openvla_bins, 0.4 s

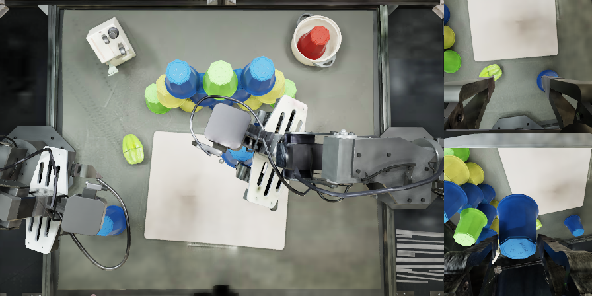R 41 0 540, -39 -8 92, -34 94 -6, 50. L -226 80 576, 34 10 94, -16 99 -4, 54. Camera 850, 1 -5 -100

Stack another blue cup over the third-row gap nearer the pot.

130 118 123 129 128 129 168 123 136 139 128 130 126 255
